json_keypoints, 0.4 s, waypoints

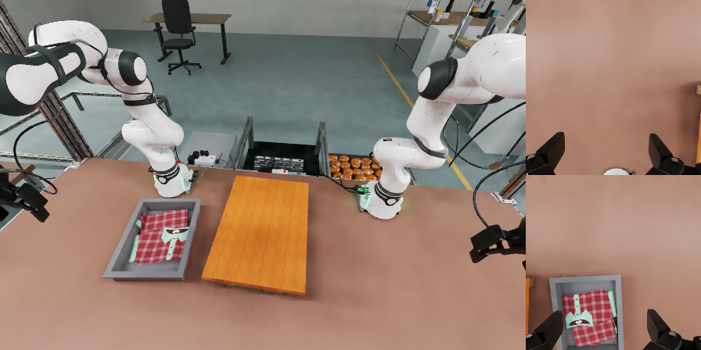R 559 -519 488, -2 -2 -100, 10 -99 1, 89. L 530 493 475, -8 1 -100, -10 -100 0, 90. Camera 825 57 937, -73 -9 -68, -13 99 0
{"right": {"points": [561.4, -517.5, 607.5, 553.3, -465.1, 486.8, 564.3, -573.9, 488.4]}, "left": {"points": [540.4, 492.0, 594.4, 524.9, 438.1, 475.0, 535.6, 547.2, 474.7]}}

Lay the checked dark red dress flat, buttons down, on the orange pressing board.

{"right": {"points": [544.2, -516.8, 579.1, 528.3, -471.3, 458.5, 552.7, -567.8, 459.9]}}
